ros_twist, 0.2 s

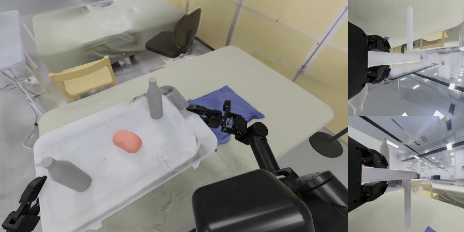R 545 -181 355, 70 71 3, 3 1 -100, 41. L 499 458 351, 78 -62 3, -4 0 100, 41. Camera 108 117 999, 55 -28 -79, -45 -89 0

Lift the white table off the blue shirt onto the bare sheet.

right_twist: {linear: {x: -0.012, y: 0.033, z: -0.049}, angular: {x: -0.01, y: 0.04, z: 0.04}}
right_gripper: {position: 0.000}
left_twist: {linear: {x: -0.030, y: 0.037, z: -0.043}, angular: {x: -0.01, y: 0.02, z: 0.04}}
left_gripper: {position: 0.000}
